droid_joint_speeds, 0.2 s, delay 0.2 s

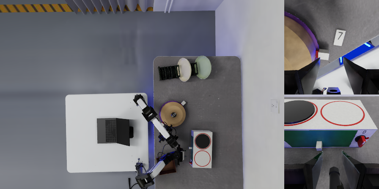R joints 30 90 42 10 26 19, 389 -172 80, 81 -5 -58, -5 -100 1, 39. L joints -52 113 99 -83 0 -16, 210 24 105, -11 11 -99, -60 -80 -2, 50. Camera 63 333 2005, -1 0 -100, 100 -2 -1

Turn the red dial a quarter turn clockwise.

[-0.23, -0.05, -0.24, 0.40, -0.18, -0.18, 0.56, -0.01, 0.23, 0.20, -0.07, 0.03, 0.12, 0.43]
